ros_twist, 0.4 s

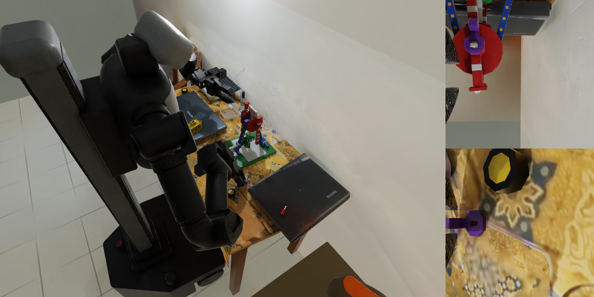R 319 -163 15, 47 -17 -87, 35 94 1, 24. L 424 150 223, 30 -95 -1, -1 -1 100, 24. Camera -62 -707 959, 30 60 -74, 89 -45 0

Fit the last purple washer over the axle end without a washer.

right_twist: {linear: {x: 0.006, y: -0.001, z: -0.012}, angular: {x: 0.00, y: 0.00, z: 0.00}}
right_gripper: {position: 0.023}
left_twist: {linear: {x: 0.000, y: 0.000, z: 0.000}, angular: {x: 0.00, y: 0.00, z: 0.00}}
left_gripper: {position: 0.024}
